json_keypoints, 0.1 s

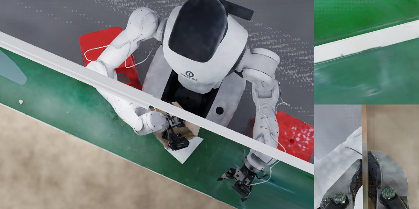R 265 49 256, -44 50 -75, 45 -60 -67, 4. L 454 349 176, 78 -21 -58, -25 -97 1, 120. Camera 628 81 1905, -22 -10 -97, -40 92 0
{"right": {"points": [316.9, -11.8, 345.2, 259.2, 56.1, 263.9, 270.1, 41.5, 247.6]}, "left": {"points": [360.3, 374.5, 245.8, 436.7, 281.3, 176.6, 472.1, 416.9, 174.9]}}

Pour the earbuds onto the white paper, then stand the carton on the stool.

{"right": {"points": [316.9, 19.5, 340.9, 255.3, 87.4, 262.8, 262.3, 74.1, 248.4]}}
